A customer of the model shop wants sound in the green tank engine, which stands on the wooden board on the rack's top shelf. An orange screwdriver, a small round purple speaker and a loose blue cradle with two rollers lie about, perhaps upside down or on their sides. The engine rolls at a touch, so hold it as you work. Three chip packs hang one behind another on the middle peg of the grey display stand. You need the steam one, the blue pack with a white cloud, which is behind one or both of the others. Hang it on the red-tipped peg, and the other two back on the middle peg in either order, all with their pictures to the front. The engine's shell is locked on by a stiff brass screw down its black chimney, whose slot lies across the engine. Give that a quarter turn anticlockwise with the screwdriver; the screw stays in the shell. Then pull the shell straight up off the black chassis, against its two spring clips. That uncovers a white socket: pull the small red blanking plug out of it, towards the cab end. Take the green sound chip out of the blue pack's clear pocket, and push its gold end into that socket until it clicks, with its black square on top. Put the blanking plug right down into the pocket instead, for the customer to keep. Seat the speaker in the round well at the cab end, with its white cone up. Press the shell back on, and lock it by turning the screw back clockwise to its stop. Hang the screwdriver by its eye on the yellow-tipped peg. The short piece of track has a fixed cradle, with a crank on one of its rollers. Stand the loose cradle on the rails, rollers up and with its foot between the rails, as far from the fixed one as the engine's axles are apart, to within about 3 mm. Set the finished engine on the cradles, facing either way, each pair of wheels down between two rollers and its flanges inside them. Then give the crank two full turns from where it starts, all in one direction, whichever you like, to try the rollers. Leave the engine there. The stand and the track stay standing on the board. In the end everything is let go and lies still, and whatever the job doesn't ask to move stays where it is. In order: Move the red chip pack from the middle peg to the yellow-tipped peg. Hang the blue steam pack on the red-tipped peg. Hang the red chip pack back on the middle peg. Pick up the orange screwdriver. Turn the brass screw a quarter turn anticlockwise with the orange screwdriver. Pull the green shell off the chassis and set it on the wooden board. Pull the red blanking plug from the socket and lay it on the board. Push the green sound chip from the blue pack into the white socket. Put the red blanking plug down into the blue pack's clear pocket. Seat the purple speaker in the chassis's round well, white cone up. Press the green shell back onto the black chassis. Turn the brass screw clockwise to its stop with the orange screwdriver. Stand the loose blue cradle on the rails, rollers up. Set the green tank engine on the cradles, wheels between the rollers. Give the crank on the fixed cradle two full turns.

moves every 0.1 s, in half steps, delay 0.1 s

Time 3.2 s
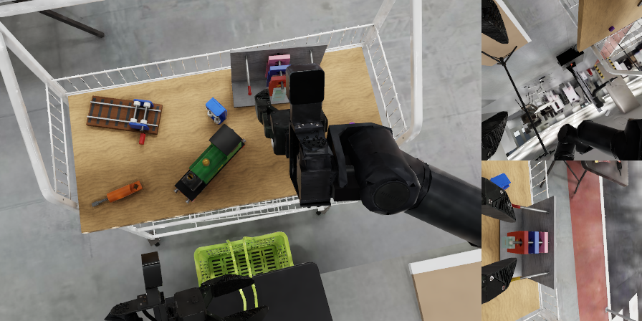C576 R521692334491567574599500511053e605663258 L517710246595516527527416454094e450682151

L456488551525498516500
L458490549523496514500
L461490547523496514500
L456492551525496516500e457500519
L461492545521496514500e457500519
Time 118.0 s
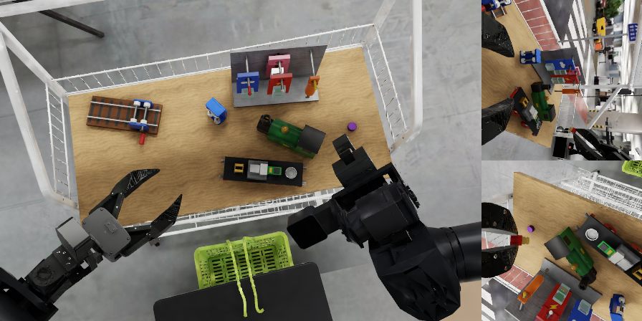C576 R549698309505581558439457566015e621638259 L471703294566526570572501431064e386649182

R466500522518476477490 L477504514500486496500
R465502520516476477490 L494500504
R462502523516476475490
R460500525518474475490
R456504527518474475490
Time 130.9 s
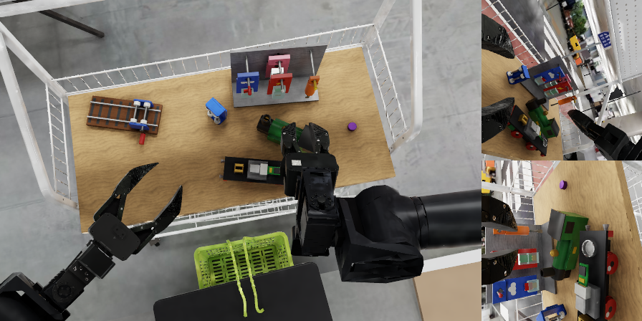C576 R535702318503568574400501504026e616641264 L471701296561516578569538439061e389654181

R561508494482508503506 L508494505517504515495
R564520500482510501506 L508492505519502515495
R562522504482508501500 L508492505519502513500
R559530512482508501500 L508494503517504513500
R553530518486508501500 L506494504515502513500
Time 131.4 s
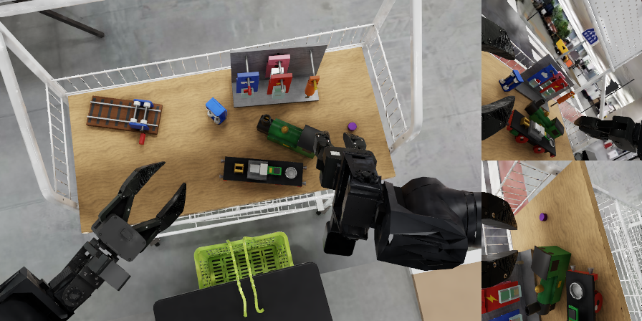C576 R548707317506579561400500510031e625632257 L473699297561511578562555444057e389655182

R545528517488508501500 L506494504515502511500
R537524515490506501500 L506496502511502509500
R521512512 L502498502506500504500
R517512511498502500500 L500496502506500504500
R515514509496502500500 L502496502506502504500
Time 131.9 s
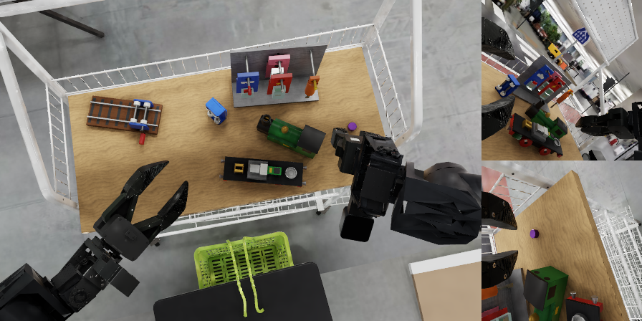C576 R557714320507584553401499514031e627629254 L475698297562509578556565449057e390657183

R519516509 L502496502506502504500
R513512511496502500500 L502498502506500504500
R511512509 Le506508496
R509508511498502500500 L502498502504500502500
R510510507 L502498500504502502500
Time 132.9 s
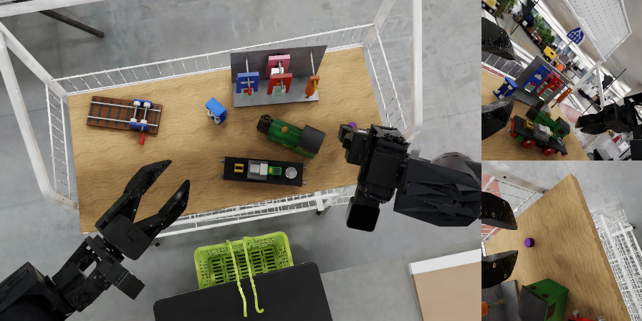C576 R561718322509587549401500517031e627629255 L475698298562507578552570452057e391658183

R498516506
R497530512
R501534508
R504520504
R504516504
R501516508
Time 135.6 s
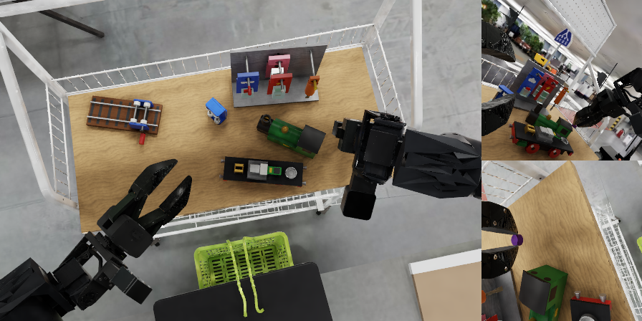C576 R555718323502592540401496515017e625629258 L477696298564503577542582462051e391659184

R448456492477498514490 L512498501521504518500
R458460501485498513490 L508498503515502513500
R458462499485498513490 L510498503517504513495
R449462490477496516490 L512496501523504518495
R456466501483496513490 L510498501517504513500
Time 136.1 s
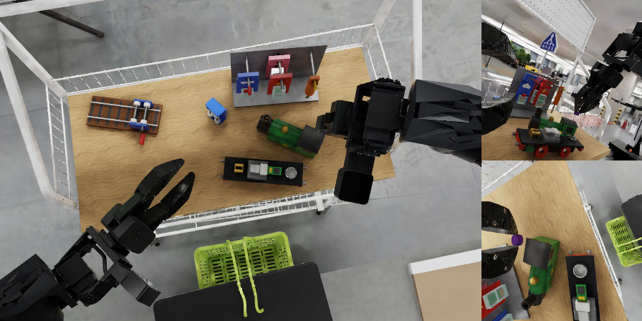C576 R541708319487598518402484514017e621628264 L480694299567498574526594479047e392660186

R460468501483498513490 L510498501515504513500
R447466490477498516490 L512496503521504518500
R460470499485500511490e477514520 L510496503517502513500
R460472497483498513490e475516520 L510496503517504513495
R445470486475496518490 L514496501521506519495
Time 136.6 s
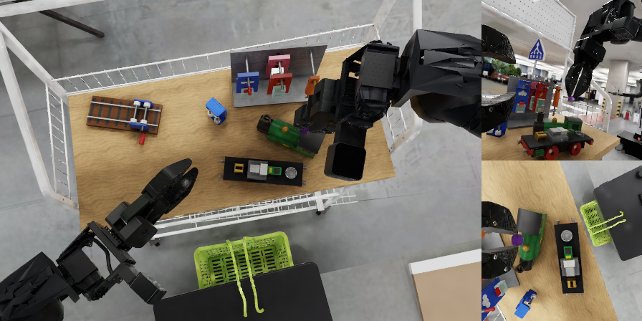C576 R531701316477597502404477515017e615629269 L482693299569495572515599493045e393661187

R460476497483498513490 L510498503515502515500
R460476499483498513490 L510496501517502513500
R447470490475498516490 L516494499523506518500
R458478497483498511490 L512498501515504513500
R460480497483498511490 L510498503517504513500
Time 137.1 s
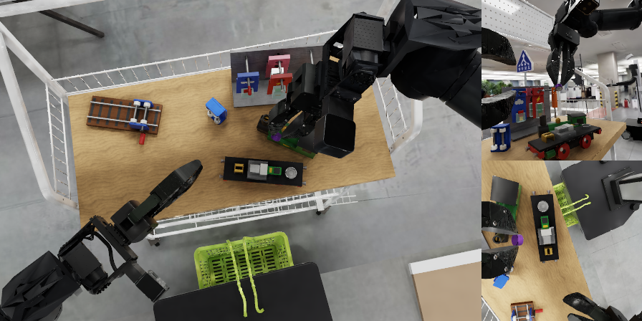C576 R518695312464591481407467517017e607633276 L485691299573494568499599510041e393661189

R445474488475498516490 L514496501523506518500
R460482495481498513490 L508498503515502513500
R468488500485498511490 L506498502513502511494
R462486495483500513490 L512498499515504513493
R461488491483498511490 L510496503515504511495
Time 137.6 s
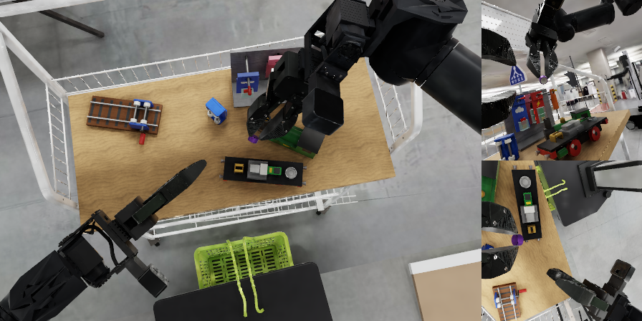C576 R507690309455582465411460522017e598636280 L487690300576493565487596526039e393662190

R476492496487498507490e474520506 L508498501510502507500
R480494499489500507490e478518504 L506500502509502509500
R480494499491500507490 L508500501511502511500
R482494499494500506490 L508498501509502509500
R484494499494500504490 L508500499508502507500
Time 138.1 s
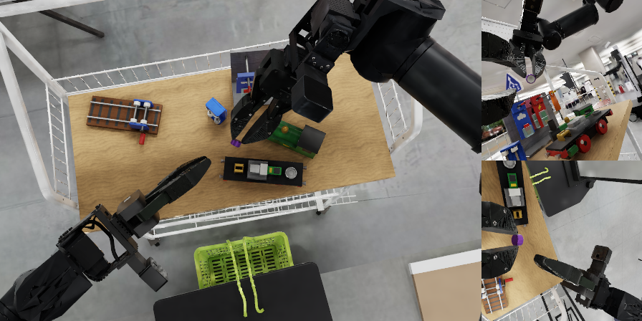C576 R499689307449574455414456525017e591640282 L489689300578493562478590538036e394662192

R488496499494500504490 L508500501508502505500
R488494499494500504490 L506500500508502505500
R494496500 L508500501511502511500
L510498503517502515500
L508498501509502509500
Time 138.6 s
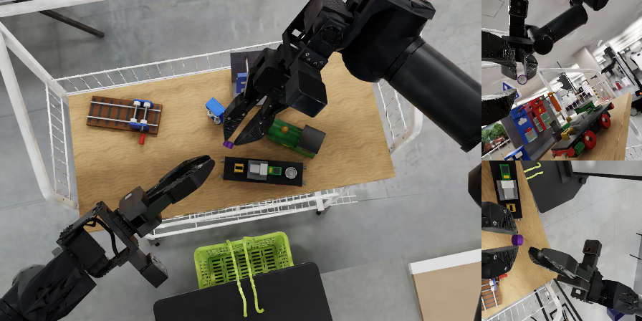C576 R497688307448571452414456527017e589641283 L490689300580493560473584546036e394662193

L504500498
hold
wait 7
L509502509
L517502517
L517502519
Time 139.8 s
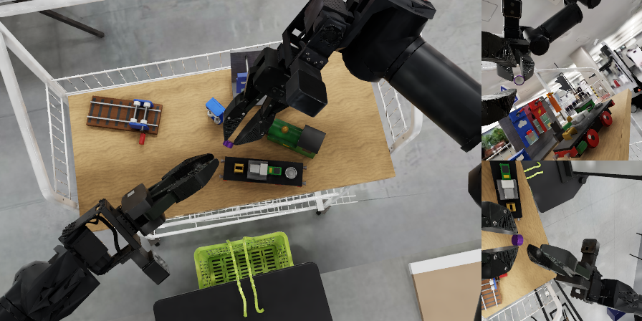C576 R497688307448571452415455527017e589641283 L492689302580493559472583548036e395663194

L513502515
L511502511500502500500
L511500509
L509500511
L511500511
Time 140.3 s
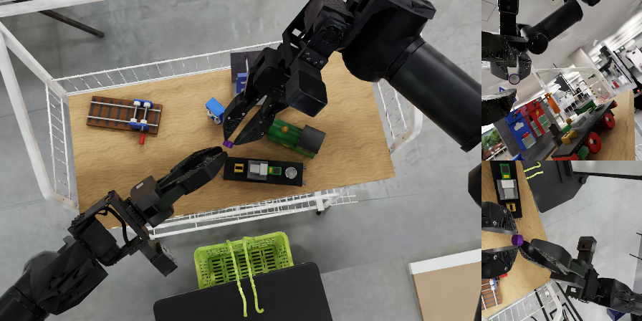C576 R497688307448571452415455527017e589641283 L495689304581493559472583549036e397665197

L509500509
L504500504500498500464
L500502502500500500464
L502502500502500500473
L502500500502500500483
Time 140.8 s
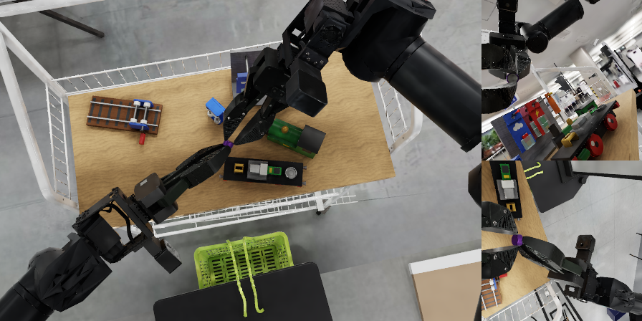C576 R497688307448571452415455527017e589641283 L497689305580493559472583549017e398666198

L502500500500500498483
L500500500500500498483
hold
hold
hold
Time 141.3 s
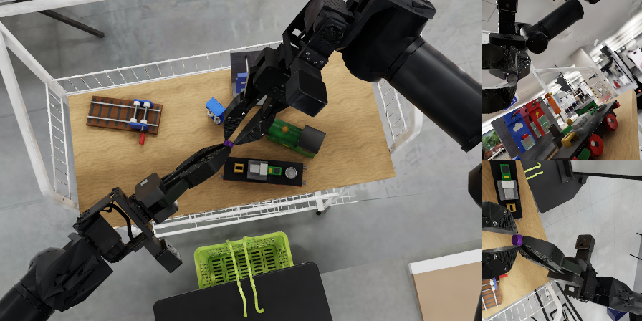C576 R497688307448571452415455527017e589641283 L497689305580492559472583549017e398666198

hold
R500500500500500502516
R500500500500500502516
R500500500500500500514
R502502500500500500507
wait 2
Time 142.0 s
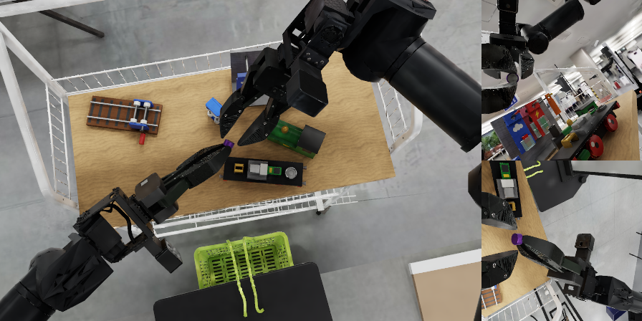C576 R497688307448571452415455527031e589640283 L497689305580492559472583549017e398666198

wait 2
R513482513
R528462526
R548468535500510496500 L504504500492498501490
R560484532496520494500 L508506501486496501490
R551494520496518494500 L508502497488496499490
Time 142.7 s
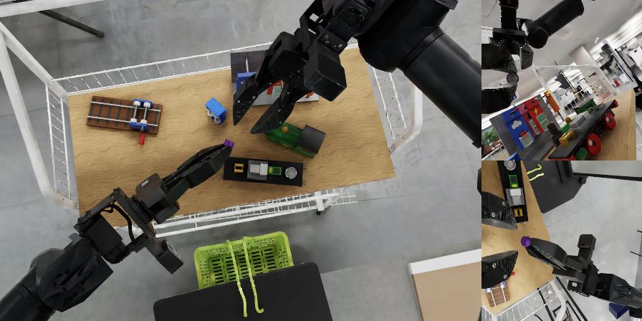C576 R505683312447571454416457531032e592638282 L497690306580495560471584545017e398666198

R549504511496522494506 L510506497480494501490
R557512510495528492506 L514510497472492502490
R548512507495520492500 L514500497482494499490
R538512505494520494505 L514504497478494498490
R545516509493530491500 L518514497468490502490
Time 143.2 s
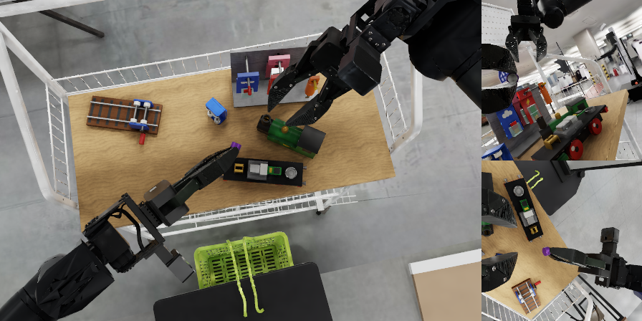C576 R518684316442573463422463550037e606634275 L500692305576507565468591526017e398666197

R559520512493536487506 L524506496466490500490
R548518505493534487505 L524506496466490498490
R544520503491534487506 L522506498466490500490
R542520503491534489505 L524506496466490500490
R536520503493534489506 L524504498466488500490
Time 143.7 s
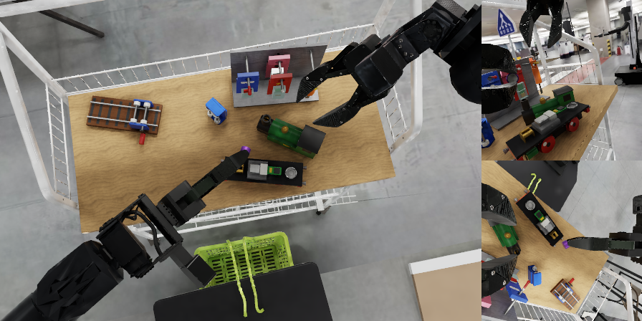C576 R531689320440577478440475576044e619630266 L505697304569530566466594492017e401668199

R534520504493534489500 L524504498466488500490
R528518500491534489506 L524504498468490500490
R528520500491536489505 L522506500468490500490
R522518500493534489506 L524504500466490500490
R520520499493534487505 L524504498466490498490
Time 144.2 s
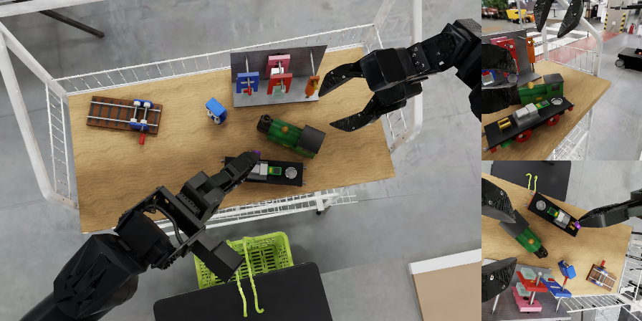C576 R540694323443582493467485593052e626625258 L510701303561552559468585458017e408674204

R514518499491534487506 L524504498466488498490
R510516499493534489505 L524508498466488500490
R506514500493534489506 L526506498466490500490
R504514500493534489500 L522510500466490502490
R496514500495532490505 L522510502466490502490
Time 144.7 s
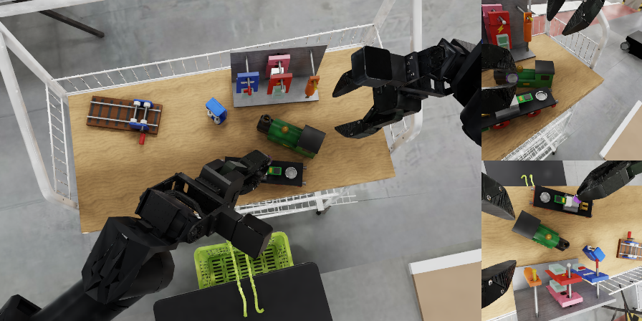C576 R544699324451587504500495600060e626624257 L515704302556570545474566430017e420678213

R492514497493532489500 L524510498466490500490
R484514497493534489500 L522510498466488500490e553500544
R478512498493534489500e465534536 L522510500464488501490
R476510494495528492500e463538536 L522510500466490502490
R476512494494524494500 L522510500466490500490
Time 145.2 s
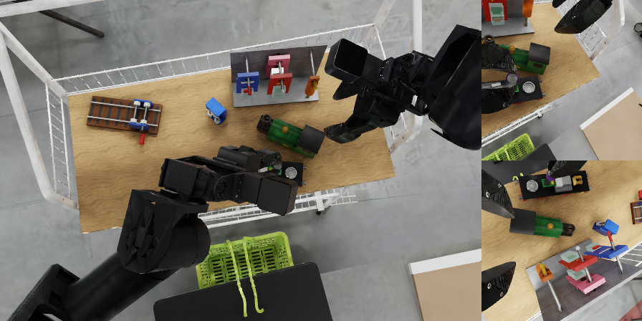C576 R542703324463592513531499595063e621628263 L521707301551582525482539410017e433678225

R490506499496514496500 L522512498464488501490
R494500500 L522510500464488501490e526464558
L522510500466490502490e518458559
L514510503472490502490
Re502484502 L510504501482494501490
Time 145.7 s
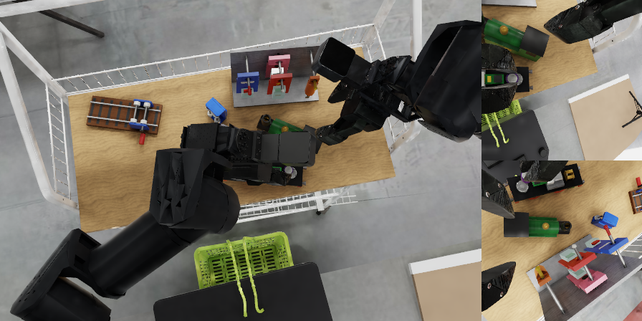C576 R540704324467593514539500592063e617632267 L526711300550587503492508401017e441672237

Re502482502 L504508500492498501490e496480522
R504500504 L502510502496498500490e487480519
L498514504496498502490
L498516502
L502514502496500502490
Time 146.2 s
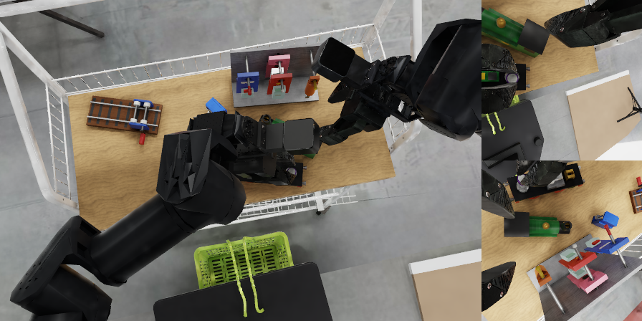C576 R540705324467593514539500592063e617630267 L527713300549587498494500400017e442668241

L502510500e495488510
L500504500e491490509
Re502488500 L496500502
Re502488500
hold
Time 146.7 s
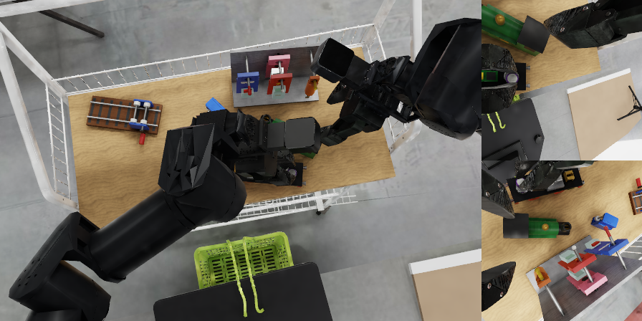C576 R540705323467593514539501592063e618629267 L528715300549587496494499400017e442667242

hold
hold
hold
hold
hold
hold
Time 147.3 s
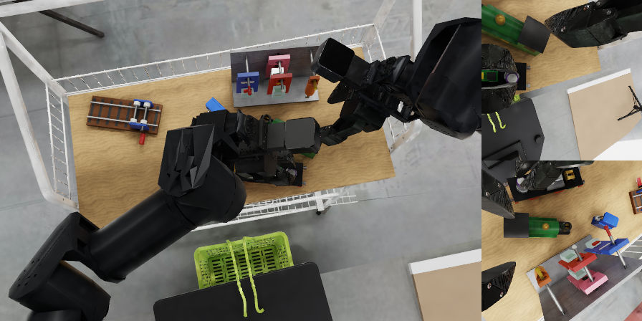C576 R540705323467593514539500592063e618628267 L528715300549587496494499400017e442667242

hold
L500504504
L502510506
L502510506
L502508500
L502508498e492492505
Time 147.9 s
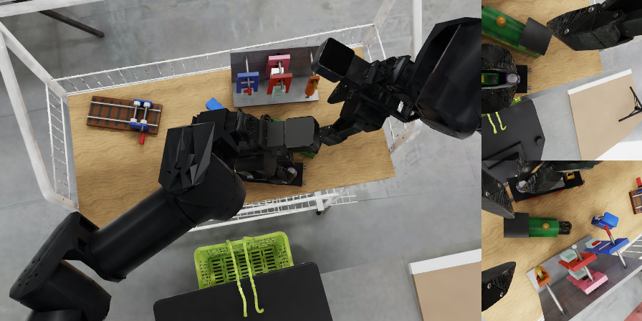C576 R540705324467593514539500592063e618628267 L527716301549587496494499400017e442667242

L502506498e492492505
hold
hold
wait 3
L500502500500500500514
L500500500500500500509
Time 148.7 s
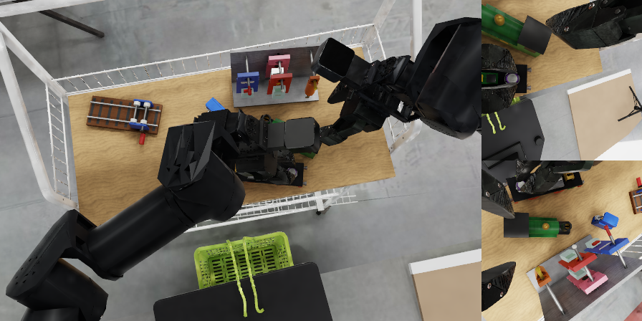C576 R540705324467593514539500592063e618628267 L528717301549587496494499400018e441666243

L500500500500500500507
hold
hold
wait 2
L498490500
L494478500
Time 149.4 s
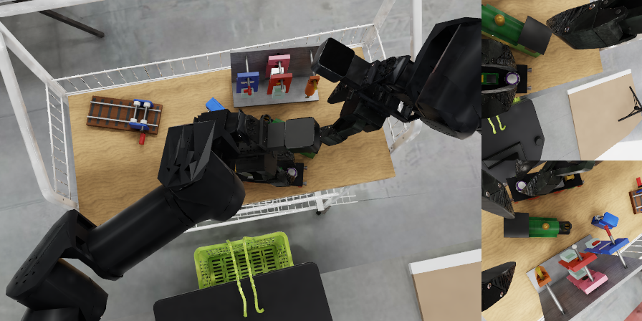C576 R540705324467593514539500592063e618628267 L528717300549587496494499400025e441666243

L492468503
L492464503
L496476504
L500490502e491488507
Le492492505
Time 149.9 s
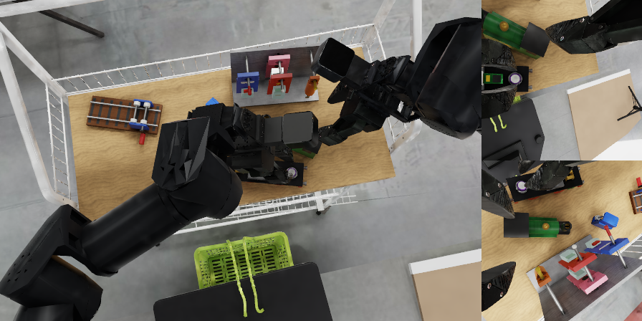C576 R540705324467593514539500592063e618628267 L526711301549587496494498400025e439664244

hold
hold
hold
R499482482 L491480483501500492506
R499466462 L482460467499500486506
R483476457 L467458462498500478519
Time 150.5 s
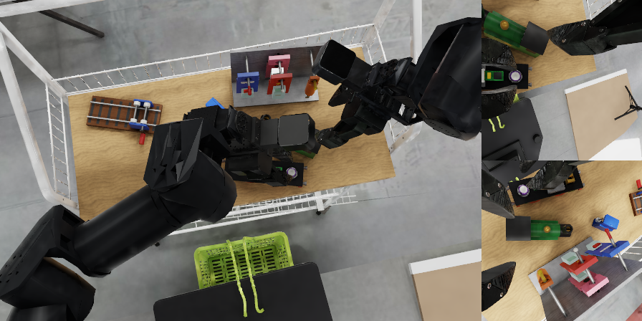C576 R540703321467593513540501592063e618628267 L525709299552585496494499400027e436664243

R471496456 L456462463498500470516
R473506460 L458476473498498476512
R474528494 L461496491498498478519
R475552518e481510517 L458508503500500474516e458520445
R475566520e477514520 L443522510496498474512e460518443
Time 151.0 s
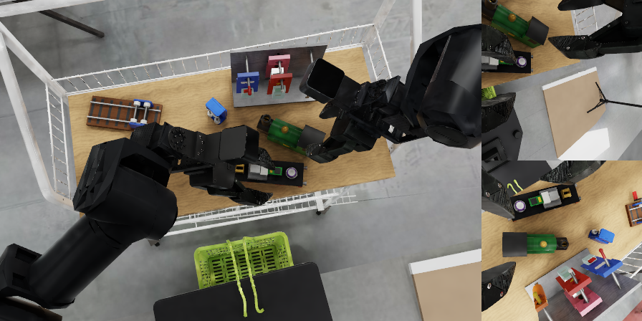C576 R534704316467593515539500592063e617630267 L516702292570572495492500400050e424671230

R484554523 L445532518496498476513
R485542519 L452542525497498480510
R489536513 L460542525497498484507
R491530511 L468534522497498488500
R494516506 L481520511496498494500
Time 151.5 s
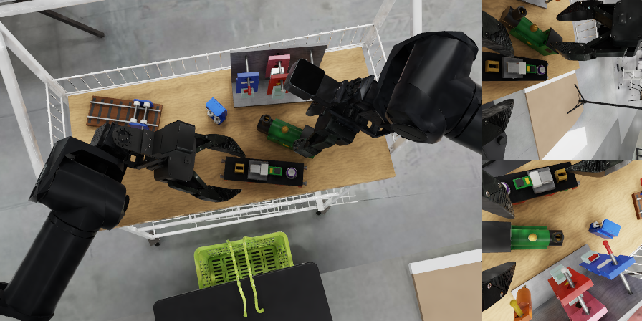C576 R531715321467593514539500592063e613633271 L504710298581558494493500400066e419674222

R496506498 L491514507498500494500
R496502496 L493514510498502494500
R496502496 L489520511498500496500
R496502498 L491512511500500496500
R496502498 L493510512498498496500
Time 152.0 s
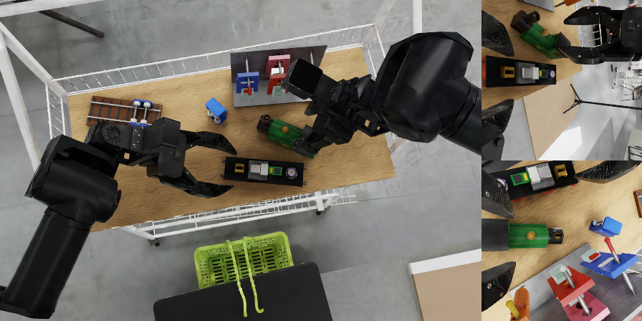C576 R531717322467593514539500592063e612634271 L501715300584554494493500400066e420674222

L493508510
Re502488502 L495508508500500496500
Re502488502 L495506510
R504498502 L495506508
R504500502 L498500504
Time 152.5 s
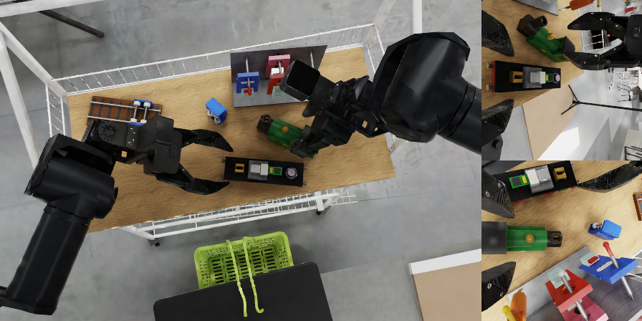C576 R530717321467593514539501592063e612633272 L499717302585552494493500400066e421674223

hold
hold
hold
hold
hold
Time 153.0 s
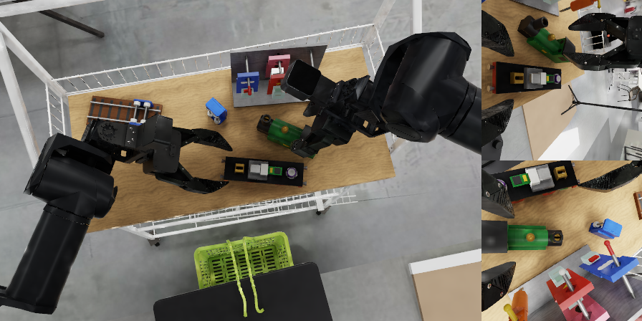C576 R530717321467593514539501592063e612633272 L499717303585552494493500400066e422674224

hold
R490516499 L516510501500500498500
R482530501 L528518500
R478536494496500500500 L530522496498500498500
R488522495 L518516495
R492518499 L514514497
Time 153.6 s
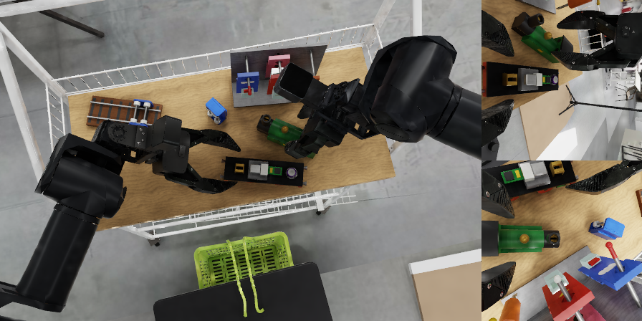C576 R527722322467593513540501592063e609635273 L503719303586550494493500400066e424675224

R492520501 L516514499
R490520497 L516514497
R492516497 L514512497
R492516499 L512512497
R492516499 L514512497
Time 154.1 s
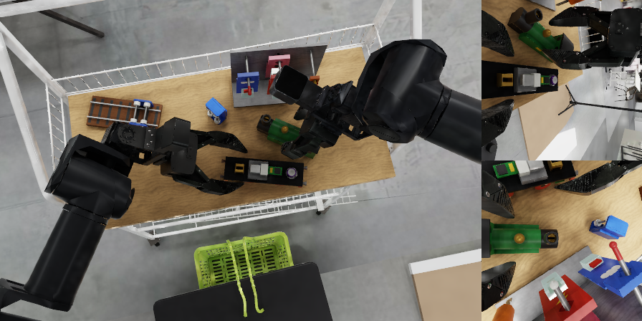C576 R526726322467593513540501592063e608637274 L507722303586550494493500400066e426676225

R490516497 L514512497e498496506
R494510498 L508508497e494494506
R496506496500500500460 L498506498500502500460
R496502498500500500460 L498504500502500500460
R496502496500498502460 L500504500500500500460
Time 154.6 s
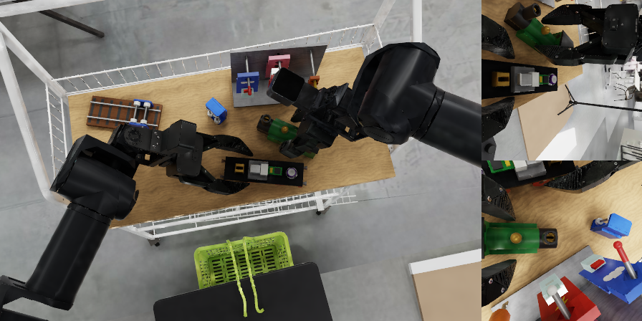C576 R525728322467594513540501592050e607638274 L509723302586550493493500400054e426675226

R496500498500498502460 L500502498500500500460
R498500498500500500460 L500502498500500500460
R498500498500500500460 L500502498500500502460
hold
hold
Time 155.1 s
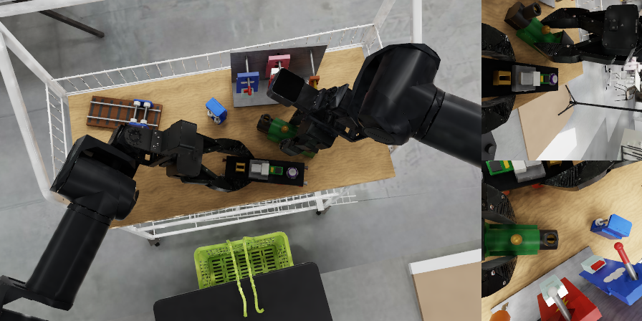C576 R525728322467593513540501592044e607638274 L509723302586550494493500400048e426675226

hold
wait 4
R500474500
R500448500
R494414498502494500490
R489396487504490500490
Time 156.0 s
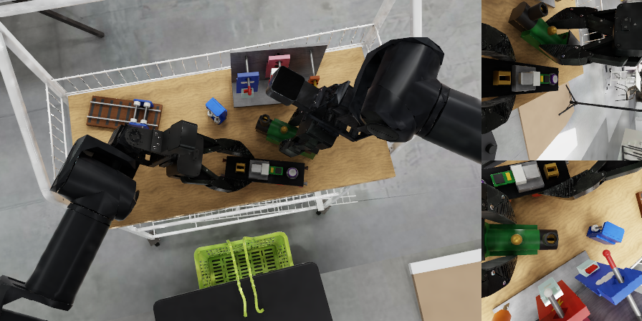C576 R525722320467594511539502592044e607636274 L509723302586550494493500400048e426675226

R470400464504480500490
R464416447504472500490
R462464441502470500490
R469500454504476500490
R479518460502482500490
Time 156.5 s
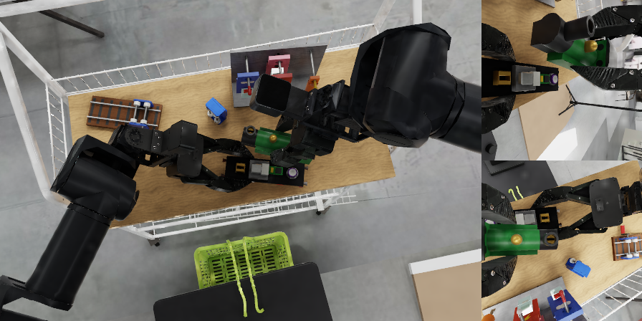C576 R517704309464593507520501598044e607629277 L509723302586550494493500400048e426675226

R482514469500486500490e498490504
R489510481500492500490e498486506
R494512494
R498516498502496500490
R498518496
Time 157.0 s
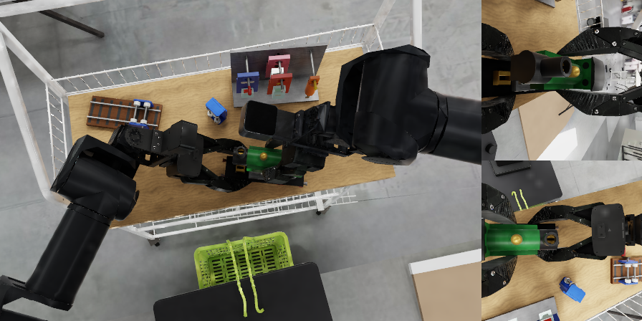C576 R513709303463593504510500599044e606629277 L509723302586550494493500400048e426675226

R498516494
R500514498
R498512498500498500490
R498514498
R498510498
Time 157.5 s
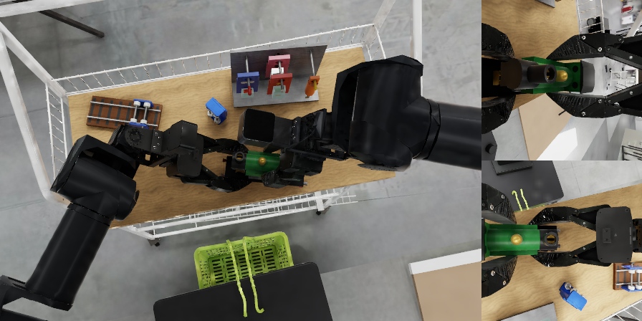C576 R513712302463593503509500600044e606630277 L509723302586550494493500400048e426675226

R500506500e498490504
R502500504e498488504
R503498508
R503498508
R504500506
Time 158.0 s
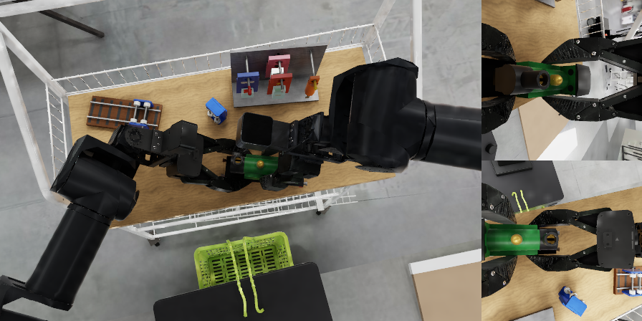C576 R512713301463593502508501600044e606629277 L509723302586550494493500400048e426675226

R502500504
hold
hold
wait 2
R504508498
R506514494500500498490
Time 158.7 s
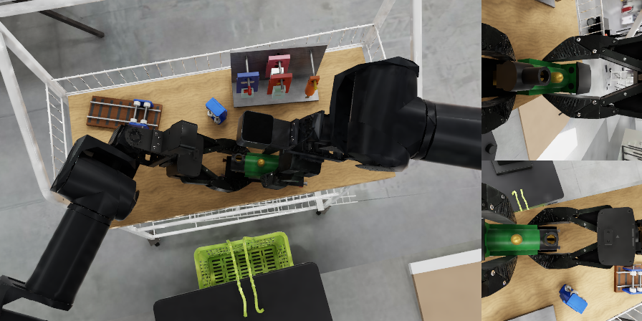C576 R513713302463593503508500600044e606629277 L509723302586550494493500400048e426675226

R507512492
R501512492
R498514494
R498516494
R498514496
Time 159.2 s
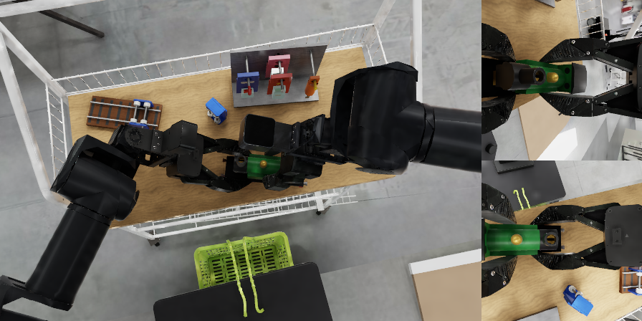C576 R514716301464593503509500600044e606630277 L509723302586550494493500400048e426675226

R498514498
R498514498
R500510498
R500506498
hold
